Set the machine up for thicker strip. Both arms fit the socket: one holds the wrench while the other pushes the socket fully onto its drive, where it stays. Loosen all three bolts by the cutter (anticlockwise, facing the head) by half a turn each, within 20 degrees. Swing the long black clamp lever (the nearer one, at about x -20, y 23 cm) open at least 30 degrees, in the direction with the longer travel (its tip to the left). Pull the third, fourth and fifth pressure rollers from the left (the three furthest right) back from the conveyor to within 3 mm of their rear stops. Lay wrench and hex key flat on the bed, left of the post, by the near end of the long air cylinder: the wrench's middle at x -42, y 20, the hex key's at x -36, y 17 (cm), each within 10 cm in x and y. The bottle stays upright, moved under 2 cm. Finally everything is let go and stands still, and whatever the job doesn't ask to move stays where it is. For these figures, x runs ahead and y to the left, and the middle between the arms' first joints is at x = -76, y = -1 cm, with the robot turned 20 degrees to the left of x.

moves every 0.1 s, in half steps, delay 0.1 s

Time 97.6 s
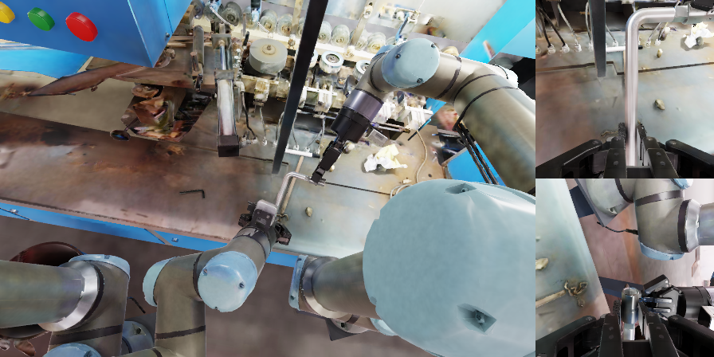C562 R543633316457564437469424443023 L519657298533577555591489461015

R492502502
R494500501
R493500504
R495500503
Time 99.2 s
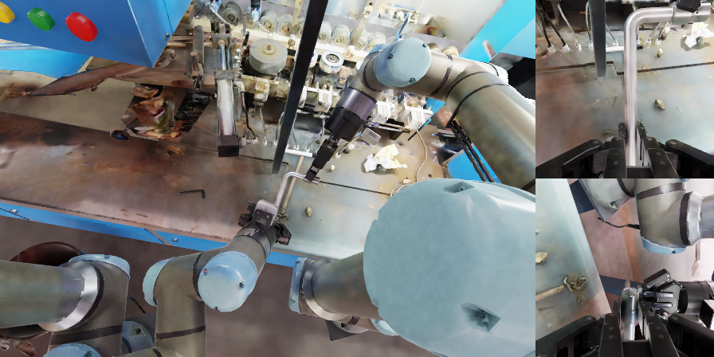C562 R540634317458565436469424443023 L519657298533577555591489461015

R498498501498496496490
hold
hold
hold
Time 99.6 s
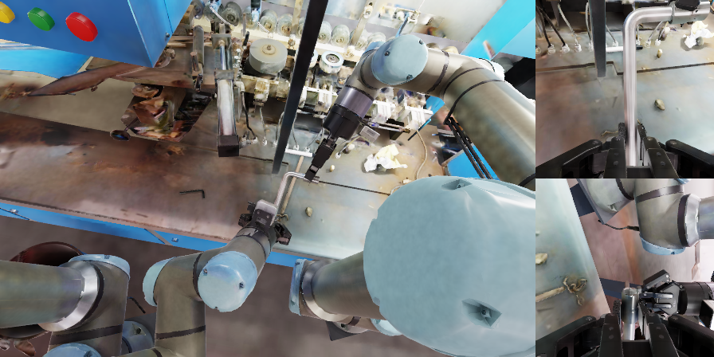C562 R539633317460565435469424443023 L519657298533577555591489461015

hold
R502502499
R504502498501502502490
R505502497502504504490
R506500494502504504490
R504500495
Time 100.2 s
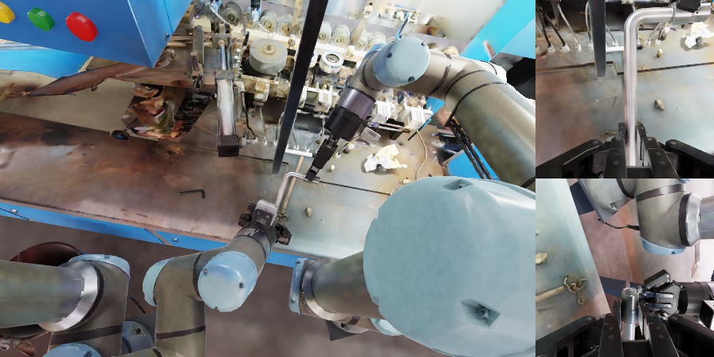C562 R540634317458564436469424443023 L519657298533577555591489461015

R504500495501502502490
R502500499
R500500500500500500490
hold
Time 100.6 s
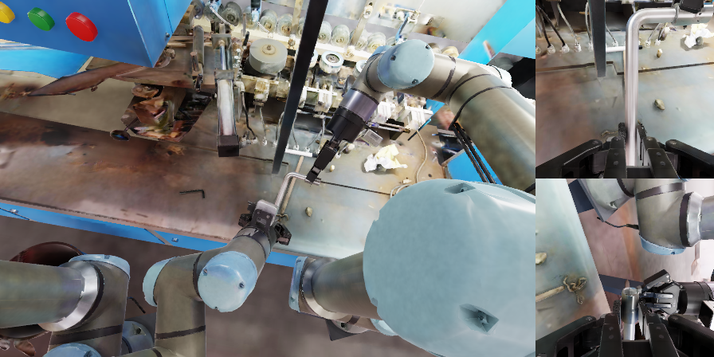C562 R540634317456564437469423443023 L519657298533577555591489461015

hold
hold
hold
R500500500500500500517
